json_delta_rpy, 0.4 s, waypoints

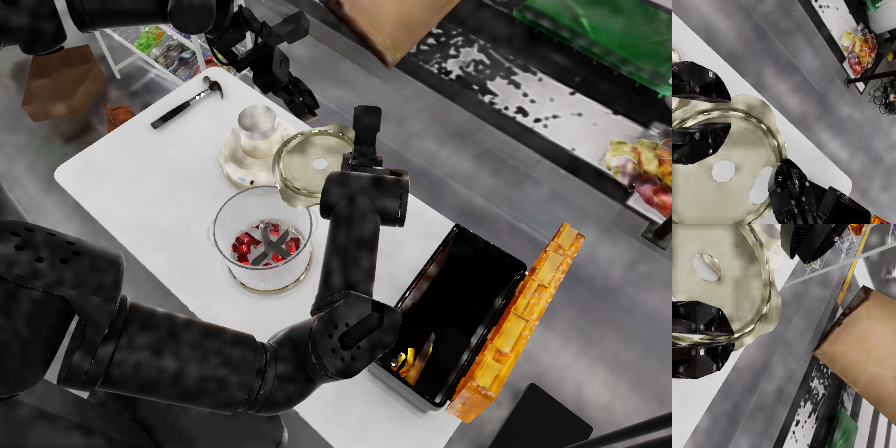R 617 -140 217, 61 47 -64, 59 -81 -3, 6. L 621 6 264, 36 -45 -82, -78 -63 1, 22. Camera 68 -534 1024, 40 34 -85, 65 -76 0

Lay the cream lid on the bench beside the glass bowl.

{"right": {"position": {"x": 0.1, "y": 0.0, "z": 0.1}, "rotation": {"roll": 0.0, "pitch": -0.1, "yaw": 0.0}, "grip": 0.00}, "left": {"position": {"x": 14.2, "y": -20.4, "z": -53.4}, "rotation": {"roll": -1.7, "pitch": -1.1, "yaw": 0.0}, "grip": 0.23}}
